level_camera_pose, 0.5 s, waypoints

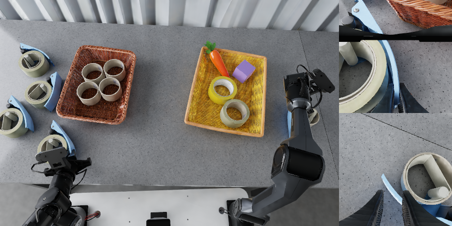R 516 761 399, 54 81 21, 37 0 -93, 20. L -308 824 199, -17 65 74, 97 -4 25, 5. Camera 868, 4 92 40, 100 -4 0
R629690350554581521537500407020 L423706300483565574597496525005

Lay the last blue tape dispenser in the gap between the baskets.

R634693351554581522538499407065 L423704300483565574597496525020
